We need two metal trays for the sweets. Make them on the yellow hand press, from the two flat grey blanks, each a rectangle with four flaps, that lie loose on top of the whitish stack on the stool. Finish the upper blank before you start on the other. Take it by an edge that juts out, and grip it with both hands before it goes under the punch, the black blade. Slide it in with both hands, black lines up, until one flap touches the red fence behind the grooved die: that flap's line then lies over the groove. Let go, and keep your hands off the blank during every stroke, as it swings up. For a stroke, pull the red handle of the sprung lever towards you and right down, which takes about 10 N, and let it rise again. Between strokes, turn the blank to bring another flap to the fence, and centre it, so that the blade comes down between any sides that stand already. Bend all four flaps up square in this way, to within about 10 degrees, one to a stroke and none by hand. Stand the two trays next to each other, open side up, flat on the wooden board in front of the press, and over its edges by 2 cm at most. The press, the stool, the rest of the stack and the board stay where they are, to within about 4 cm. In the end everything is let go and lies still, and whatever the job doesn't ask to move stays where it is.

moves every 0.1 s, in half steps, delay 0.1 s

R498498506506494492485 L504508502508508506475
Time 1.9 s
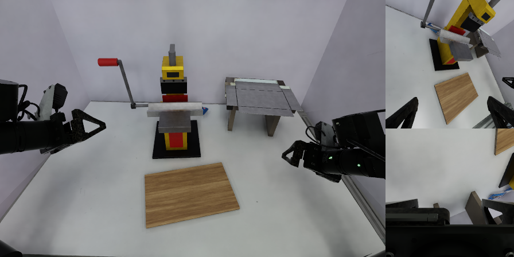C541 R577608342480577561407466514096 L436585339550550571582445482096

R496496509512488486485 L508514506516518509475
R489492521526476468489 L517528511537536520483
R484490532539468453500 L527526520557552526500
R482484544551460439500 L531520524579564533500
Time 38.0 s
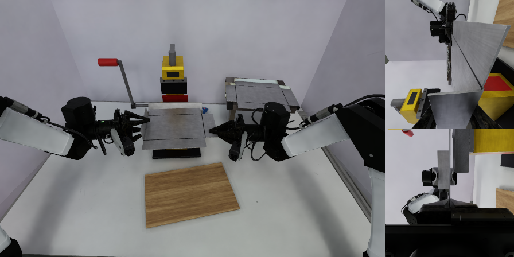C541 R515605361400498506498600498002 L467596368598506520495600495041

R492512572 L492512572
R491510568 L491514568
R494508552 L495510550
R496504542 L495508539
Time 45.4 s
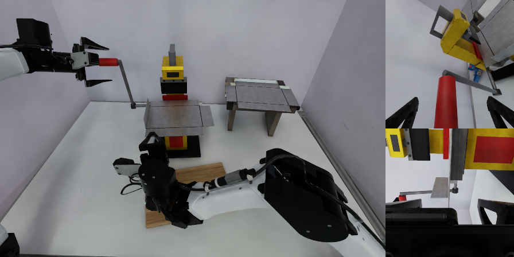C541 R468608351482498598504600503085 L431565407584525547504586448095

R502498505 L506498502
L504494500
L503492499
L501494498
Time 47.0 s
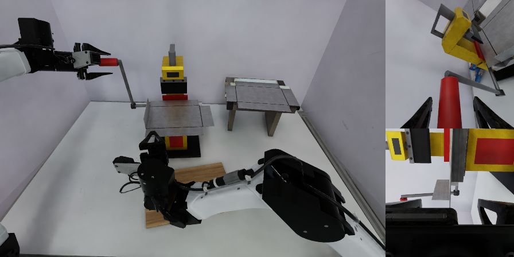C541 R468607351484497599502600503085 L432565408584524548504586450054

L499508497496502500460
L501506498497502501466
L499510497497500501476
L501510498498500499476
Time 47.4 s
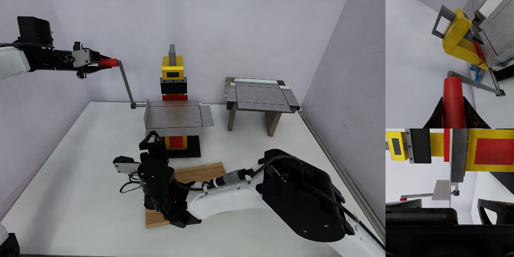C541 R468607351484497599502600503085 L432564408584525548504586449025

L501510498498500499476
L500514478
L502518458
L504532422
L506544396494500500490
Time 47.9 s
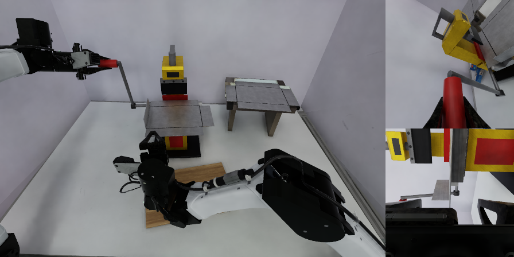C541 R468607351484497599502600503085 L432564405584524548503587451025

L507552395494500500490
L506556403
L506558414
L506562414
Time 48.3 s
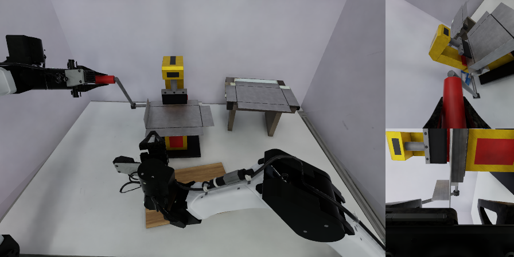C541 R468607351484497599502600503085 L433572389585525547504585448025

L506574414
L506586407
L507614399494502500490
L508630397490502498490
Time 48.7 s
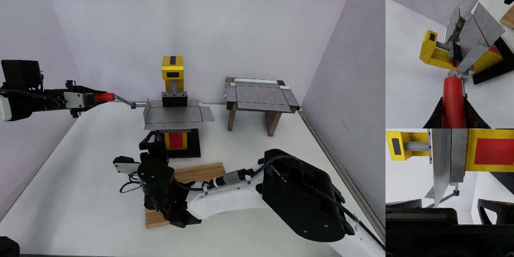C541 R468607351484497599502600503085 L433581379584523550503588453025

L507640410490504498490
L505650420488504497490
L505652435488506497490
L504662443484506496490
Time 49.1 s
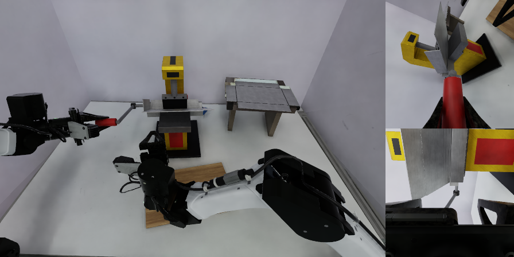C541 R468607351484497599502600503085 L434597370583522552503590457025

L504662454478506495490
L502654464476506495490
L500500500500500500490
L500500500500500500490
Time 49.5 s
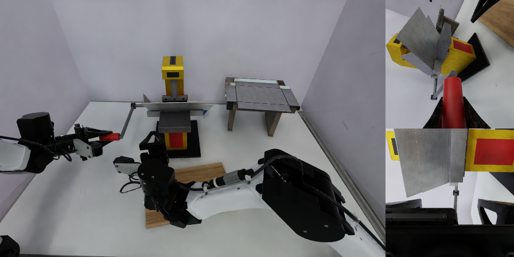C541 R468608351484497599502600503085 L434608367585518549502592462025

L498494499491498501490
L496504500491494501490
L498508499493494501490
L500506500497496501490
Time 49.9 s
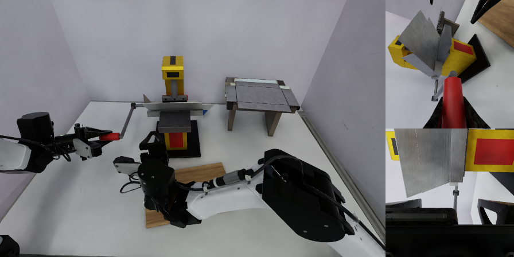C541 R468608351484497599502600503085 L434608367586518548502592461025

L497500492482492501490
L494494482467490501490
L495448496468490500490
L497408507474494500490
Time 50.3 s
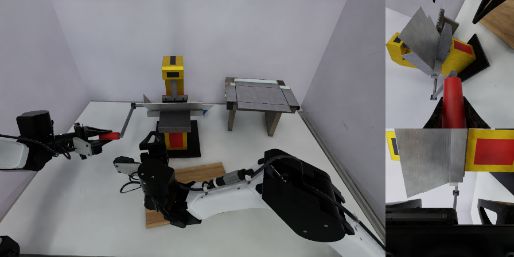C541 R468608351484497599502600503085 L434606368584521549503590457025

L496392524479498498490
L495394537479498498490
L494400556481500499490
L492402570482500497490
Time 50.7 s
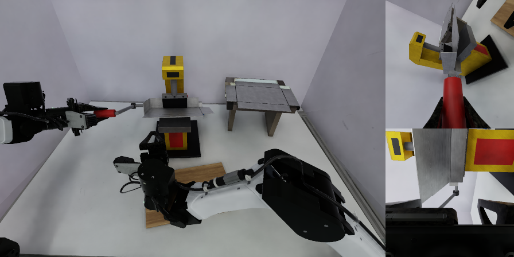C541 R468608351484497599502600503085 L434587374583523551503589454025

L492408588486502496490
L491422596488502497490
L490442598488502497490
L487456599490502498490
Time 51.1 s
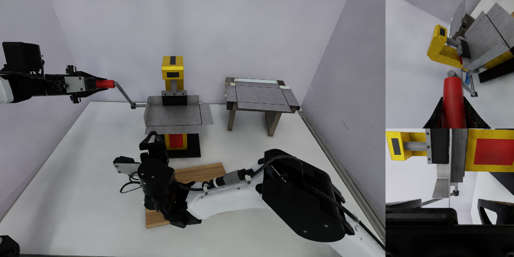C541 R468608351484497599502600503085 L433571390583525550503588452025

L490474587490502498490
L489486573490502498490
R507500514500504500500 L491498548490502498490
R515500526500506500500 L493506532493502497490
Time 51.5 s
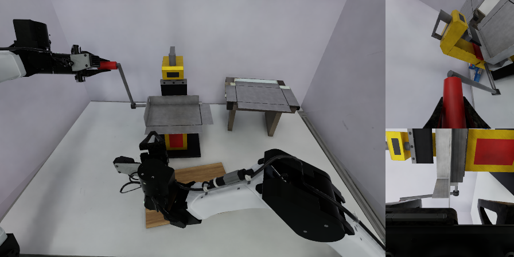C541 R468608351484497599502600503085 L432564405583525550503587451025

R532500548500510500500 L493510512493502497490
R544500566500514500500 L494512504494502498490
R547500569500516500500 L495512502494502498490
R545500564500514500500 L495512502494502498490
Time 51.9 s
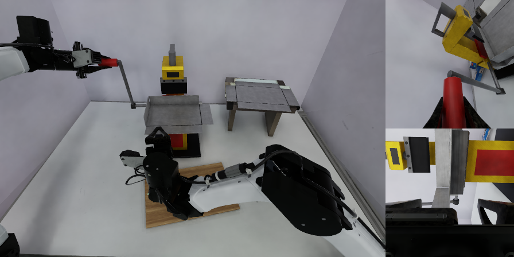C541 R473608358489497599503600503085 L431564408583525550503587450025

R532500543500510500500 L495512502494502498490
R519500527500506500500 L495512502494502498490
R506500511 L495512502494502498490
L496512500494502498490
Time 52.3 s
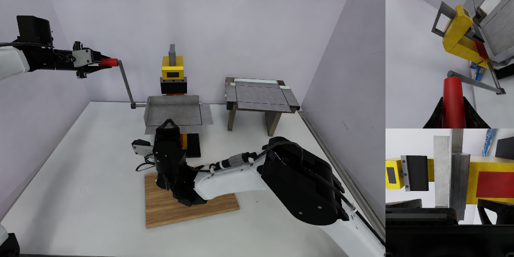C541 R479608366496497600503600503085 L431564408583526550503586450025

L496512500
L496512500
L496512500
L496510500
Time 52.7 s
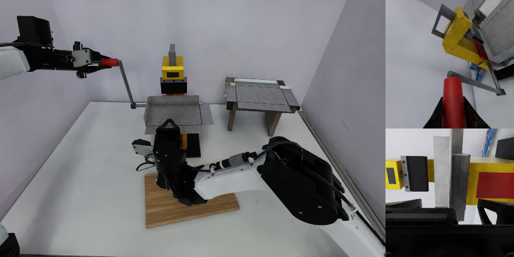C541 R479608366496497600503600503085 L432564408584525548503587450025

L495510502
L495510502
L495510502
L495508502
L497508503
L497508503
L497508503
L497508503
L497508503
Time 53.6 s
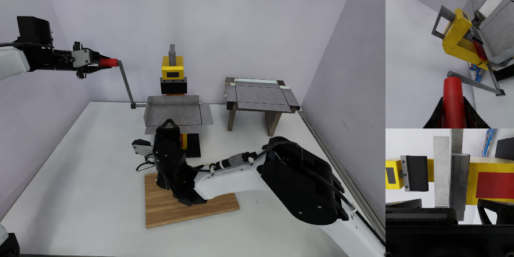C541 R479608366496498600503600503085 L432564408584525548503586450025

L497508503
L497508503
L497508503
L497506503
L497506501
L497506501
L497506501
L497506501
L497506501
R500500500499500502460 L497506501498498499540
R500500500499500502460 L497506501498498499540
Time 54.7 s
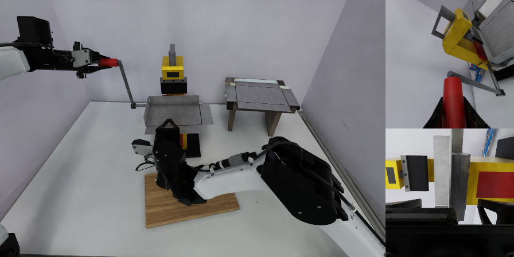C541 R478608366496497600503600503079 L432564408584525548503586450026

R500500500500500500460 L497506501498500499540
R500500500499500502460 L506472500513504501535
R500498500499500502460 L515454495517506501530
R500498500499500502478 L515450495519506501519
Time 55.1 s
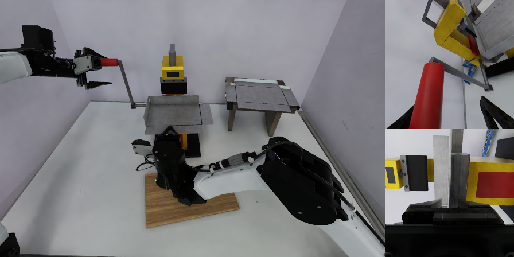C541 R478608366496497600503600503013 L429572408582530548505581441085

L514450497520506499500
L514450497519506501500
L514454497519506501500
L513462495515506500500
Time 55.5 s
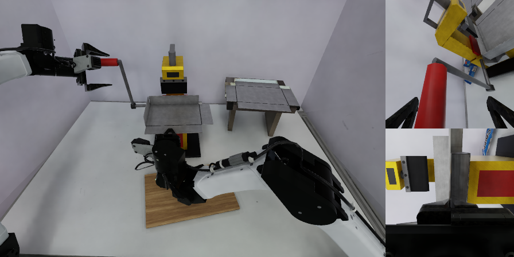C541 R478607366496497600501600503002 L429570409582529549505582443095

R502494496 L501472487511504500500
R503486493 L489478480504504500500
R504472480 L466476467
R506458466501500498499 L444476457
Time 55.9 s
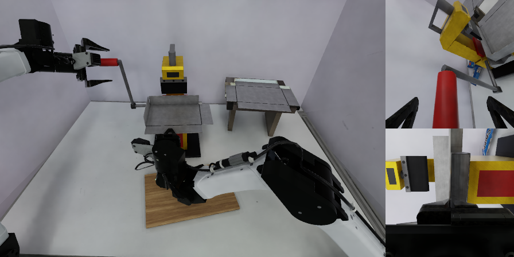C541 R478607366496497600501600503002 L430566408583526549504585448095

R512446444502500501499 L441484445503502499500
R514434419502498505499 L448494437504506502500
R520426400505492509499 L492522421510514502500
R524420391507486514499 L528548412514520504500
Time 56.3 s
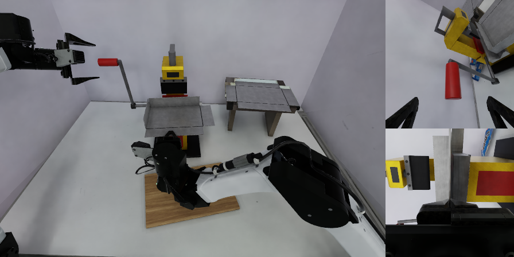C541 R479606361494499600503600501002 L422561402583524550502588453095

R537416394509472519499 L549578403518524503500
R547410403511460526499 L559580403529526503500
R555410425512444529499 L560576402534526501500
R553410444514432530499 L557572398537526500500
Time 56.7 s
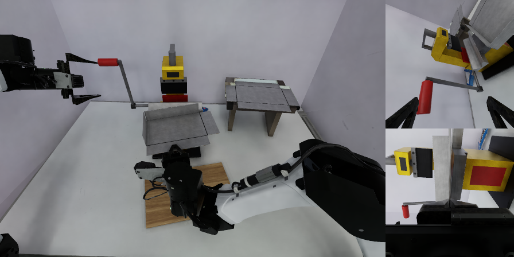C541 R485606345480501598508600500002 L429571387587522543497591460095

R545410469515422532499 L553566399537522500500
R541412489515418532499 L552562400535518499500
R536414508516414530499 L557562398531516498500
R528414510518410529499 L561562400528514496500
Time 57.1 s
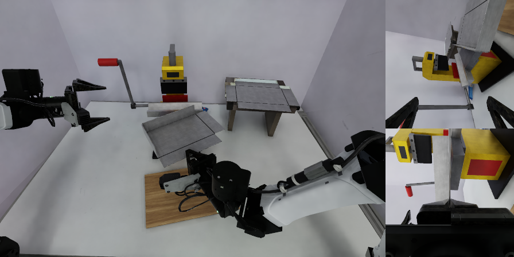C541 R494605340453504588507600500002 L437580373591517537493596473095

R520420510520406525499 L568560403522512494500
R513424510521404524499 L569558407518508494500
R507428505522400520499 L566554419515504495500
R502434501523398518499 L565550427513498495500
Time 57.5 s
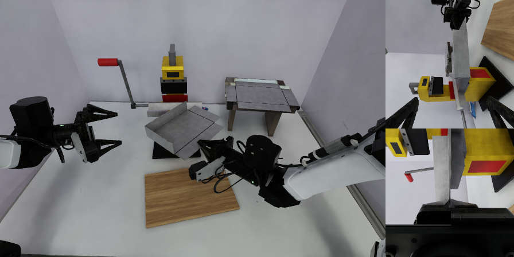C541 R505605350423504563503600498002 L450590352596511527493599487095

R491442501521396517499 L549538449510494496500
R487450501518396514499 L535532467506490496500
R487462495515406511499 L528520496502486496500
R491474490510418508499 L526520515498484499500
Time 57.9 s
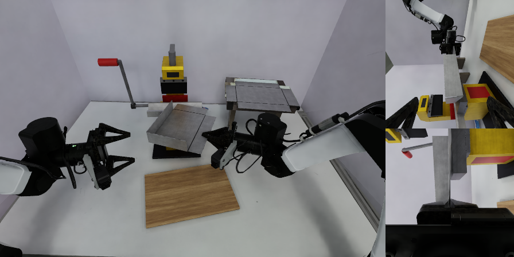C541 R508605357404501528500600497002 L461594341597507522494600496095

R492482482508438506499 L545524527493486501500
R496488479507456505499 L560532538488488502500
R498486478505472504499 L566522545488486502500
R499486482505482504499 L560514549491484501500
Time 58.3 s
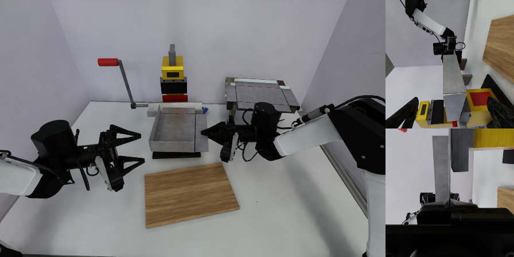C541 R508606358400499502499600497002 L469595341597506522494600497095

R498484488505488504499 L539510542493484501500
R499484493505492504499 L523510538493484501500
R500484496505494504499 L506516533490484502500
R499484497505496504499 L501522524490488502500
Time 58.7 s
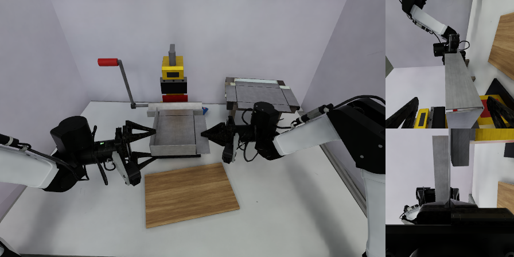C541 R508606357400499497499600497002 L477593345597505523495600498095

R499484497505496504499 L498526521488488502500
R499484502505498504499 L498526516488490504500
R501486503505500504499 L498524516490490502500
R500486504505502504499 L498522516490492502500
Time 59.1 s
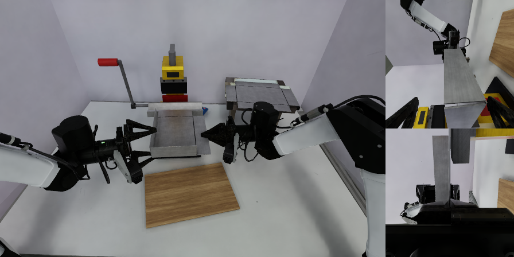C541 R508606356400499494499600496002 L477593346597506525495600497095

R500486504507502503499 L496522514490492502500
R500488504507502503499 L499516508493496501500
R500490504506502502499 L498506504
R500492504
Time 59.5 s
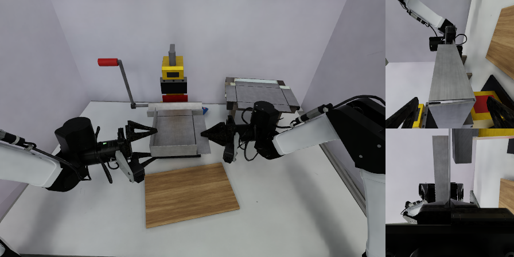C541 R508605356400498494498600496002 L476596348596507528494600493095

R501494503
R501496503
hold
hold
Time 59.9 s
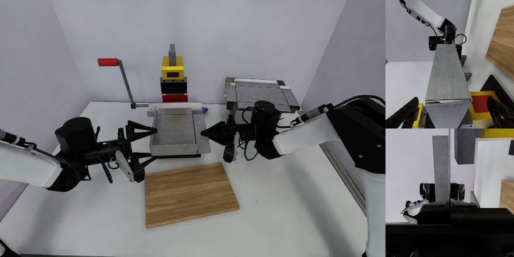C541 R508604356400498494498600498002 L476596348596508528494600493095

L501500498500500500460
L501498498500500500460
L501498498502500501460
L500498500502500501481
